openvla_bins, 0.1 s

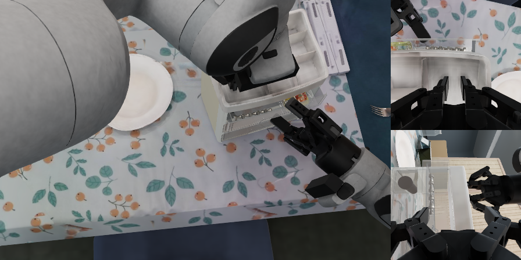R 167 -35 726, -76 -64 10, 10 -27 -96, 85. L 86 -95 721, 0 34 94, -95 28 -10, 20. Camera 858, 0 -34 -94

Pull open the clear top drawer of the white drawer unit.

131 137 125 128 128 128 255 128 129 128 128 128 128 61
